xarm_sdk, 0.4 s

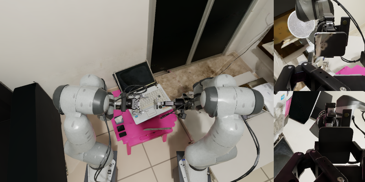R 343 -75 371, 2 100 -2, -42 2 91, 62. L 341 -8 370, -2 -100 -1, -91 2 -42, 86. Camera -190 40 1388, 53 3 -85, 1 -100 -2
right.set_servo_cartesian([343.2, -75.0, 371.4, 91.2, 24.9, 179.4])
right.set_gripper_position(602)
left.set_servo_cartesian([340.5, -8.1, 369.6, -91.4, -65.1, -179.6])
left.set_gripper_position(832)

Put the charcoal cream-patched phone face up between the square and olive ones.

right.set_servo_cartesian([342.9, -63.6, 368.9, 89.6, 25.3, 179.8])
right.set_gripper_position(207)
left.set_servo_cartesian([340.6, -15.1, 366.9, -90.1, -64.9, -180.2])
left.set_gripper_position(827)
